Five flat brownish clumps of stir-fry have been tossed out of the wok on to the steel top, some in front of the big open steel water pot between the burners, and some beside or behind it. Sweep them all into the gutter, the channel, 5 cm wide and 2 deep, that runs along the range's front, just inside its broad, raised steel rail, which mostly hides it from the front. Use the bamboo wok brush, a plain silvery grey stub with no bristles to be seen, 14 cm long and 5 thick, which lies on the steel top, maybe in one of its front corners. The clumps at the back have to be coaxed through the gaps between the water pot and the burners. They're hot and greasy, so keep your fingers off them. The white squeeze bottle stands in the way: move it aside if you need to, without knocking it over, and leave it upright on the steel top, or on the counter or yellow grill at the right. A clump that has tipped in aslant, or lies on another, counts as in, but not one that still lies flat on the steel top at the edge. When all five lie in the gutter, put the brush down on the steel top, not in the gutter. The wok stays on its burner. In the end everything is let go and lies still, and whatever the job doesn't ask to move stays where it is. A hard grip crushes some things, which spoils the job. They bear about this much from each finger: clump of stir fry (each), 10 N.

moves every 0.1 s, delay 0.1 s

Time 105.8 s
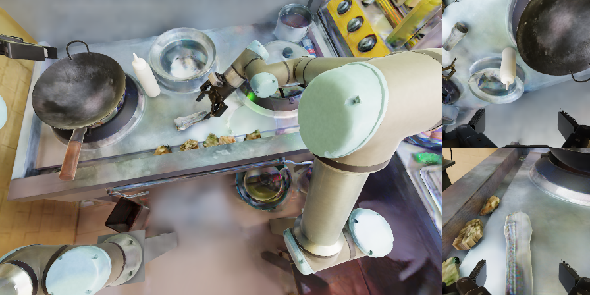C570 R474674353432566468457500591087 L391588341523574563406500534088

R519419509
R519423504
R516436500
R512458498
R506481499
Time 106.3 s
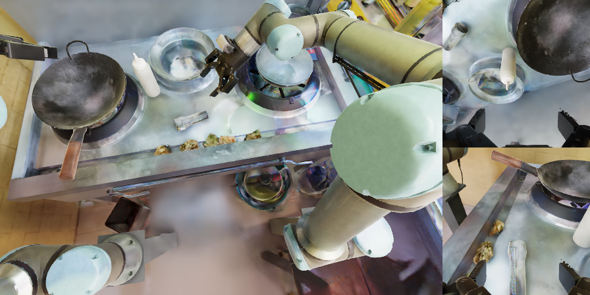C570 R482642356432566468458500591087 L391588341523574563406500534088

R502496500
hold
hold
hold
hold
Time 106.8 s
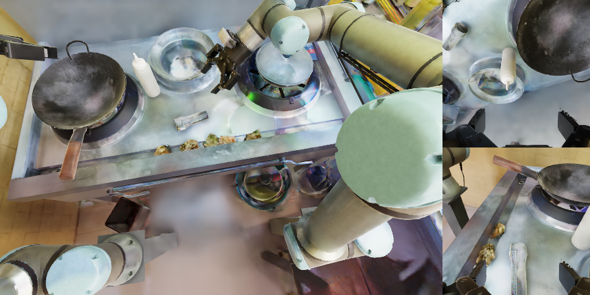C570 R483639355432566468457500591087 L391588341523574563406500534088

hold
hold
hold
hold
hold
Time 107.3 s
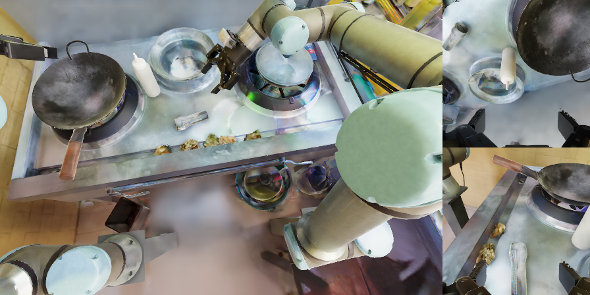C570 R483639355432566468457500591087 L391588341523574563406500534088

hold
hold
hold
hold
hold
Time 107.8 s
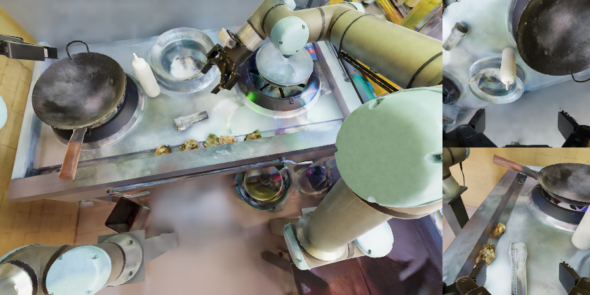C570 R483639355432566468457500591087 L391588341523574563406500534088

done
